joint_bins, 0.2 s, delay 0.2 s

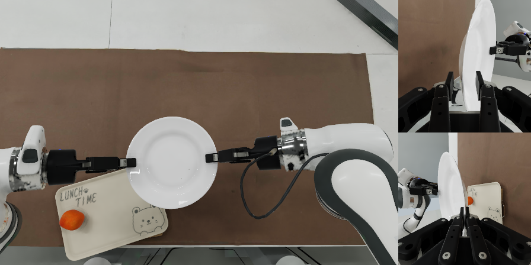R joints 19 -8 -2 -121 69 112 -15, 468 -40 332, -7 90 -44, 2 -43 -90, 5. L joints -1 -20 -6 -132 -70 104 17, 455 158 339, 6 -90 -43, 4 -43 90, 33. Camera 448 0 872, 16 -2 -99, 0 -100 2

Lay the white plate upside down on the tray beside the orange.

128 128 128 128 128 128 128 0 128 128 128 128 128 128 128 96
